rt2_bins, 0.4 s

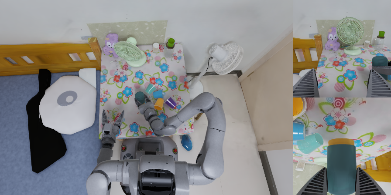R 472 96 158, 74 37 -56, -45 89 -1, 65. L 339 262 243, 94 1 -35, 1 -100 0, 119. Camera 49 47 1363, 33 0 -94, 4 -100 1

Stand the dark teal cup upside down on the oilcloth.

0 143 151 88 146 94 137 130 128 128 128 128 128 128 3
